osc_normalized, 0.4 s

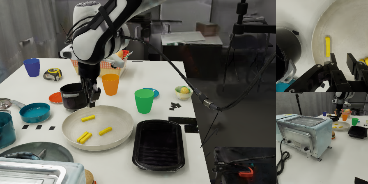R 617 -369 95, 7 -9 -99, -53 84 -11, 26. Camera 413 460 566, 4 -89 -46, -100 -4 0

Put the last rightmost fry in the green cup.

[0.007, 0.003, -0.002, -0.001, -0.003, -0.004, 0.40]
